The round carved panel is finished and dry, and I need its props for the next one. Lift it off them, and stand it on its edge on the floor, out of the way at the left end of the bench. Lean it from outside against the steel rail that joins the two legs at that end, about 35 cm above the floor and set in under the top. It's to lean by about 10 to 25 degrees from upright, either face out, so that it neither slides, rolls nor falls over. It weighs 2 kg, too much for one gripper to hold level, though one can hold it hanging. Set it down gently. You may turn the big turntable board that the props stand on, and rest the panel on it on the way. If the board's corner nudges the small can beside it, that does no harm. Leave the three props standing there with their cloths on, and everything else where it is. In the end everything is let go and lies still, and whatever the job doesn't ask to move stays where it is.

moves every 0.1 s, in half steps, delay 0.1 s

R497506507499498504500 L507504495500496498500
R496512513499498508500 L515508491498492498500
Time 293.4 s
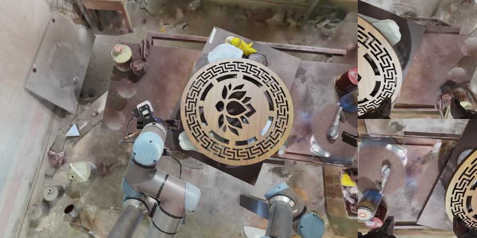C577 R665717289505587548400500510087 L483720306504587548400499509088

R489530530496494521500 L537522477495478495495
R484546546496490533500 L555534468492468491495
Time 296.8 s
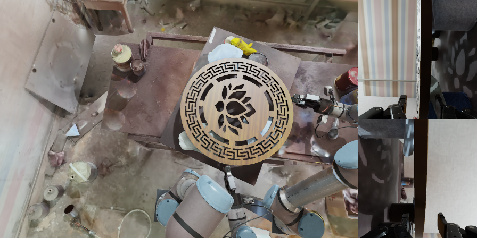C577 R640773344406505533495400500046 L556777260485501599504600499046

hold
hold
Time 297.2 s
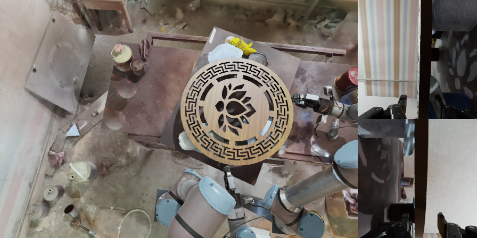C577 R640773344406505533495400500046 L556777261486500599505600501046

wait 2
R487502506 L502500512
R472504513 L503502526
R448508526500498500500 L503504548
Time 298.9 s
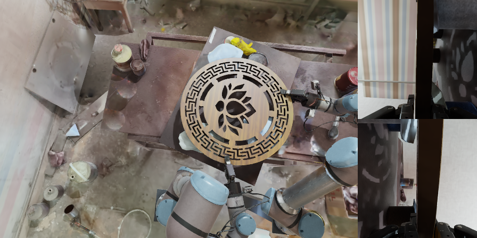C577 R626775351405504531495400500021 L556778273486500599504600500021

R500496500500500500479 L500496500500500500479
R500492500500500500481 L500492500500500500481
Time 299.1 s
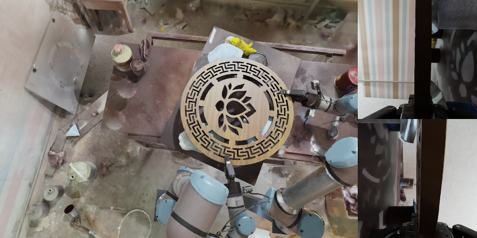C577 R626775351405504531495400500019 L556778273486500599504600500019

R500488500500500500481 L500490500500500500481
R500474500500500500481 L500476500500500500481
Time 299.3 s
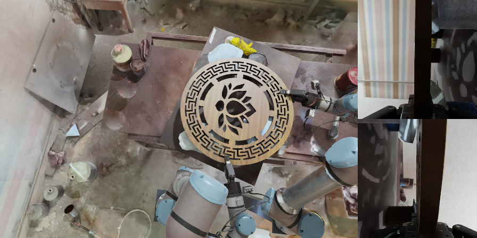C577 R626774351405504531495400500019 L556777273486500599504600500019

R500464500 L502466500
R500454500 L502456500
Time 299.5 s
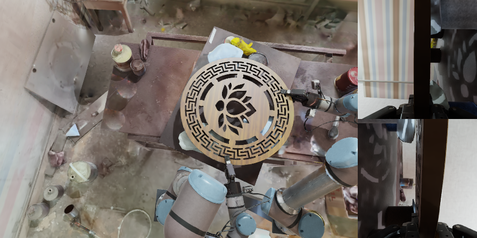C577 R626773351405504531495400500019 L556776273486500599504600500019

R500450500 L502452500
R500454500 L500456500
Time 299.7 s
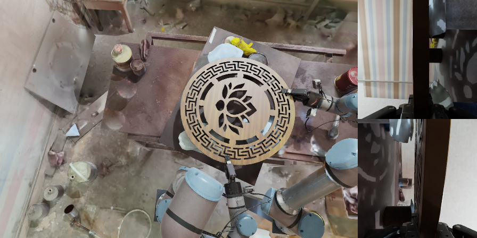C577 R626770351405504531495400500020 L556773273486500599504600500020

R500460498 L500462500
R500472498 L500474500
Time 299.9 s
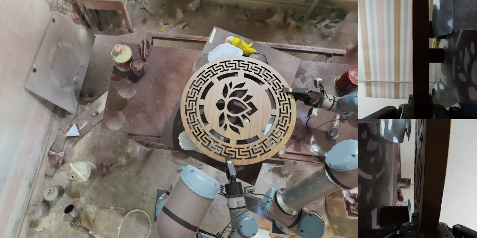C577 R626768351405504531495400500020 L556771273486500599504600500020

R500482498 L500482498
R500490498 L502490498
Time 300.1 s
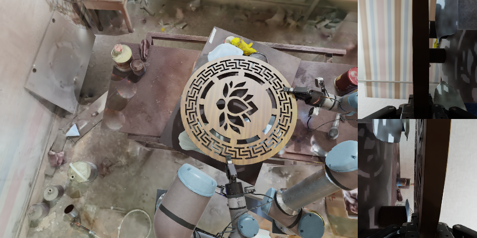C577 R626766351405504531495400500020 L556769273486500599504600500020

R500494500 L502496498
R500496500
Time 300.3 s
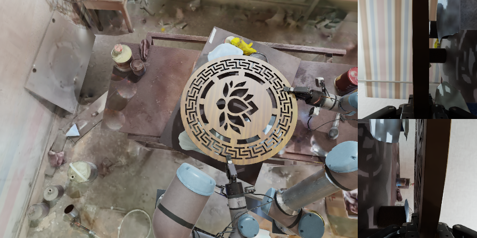C577 R626765351405504531496400500020 L556768273486500599504600500020

hold
hold
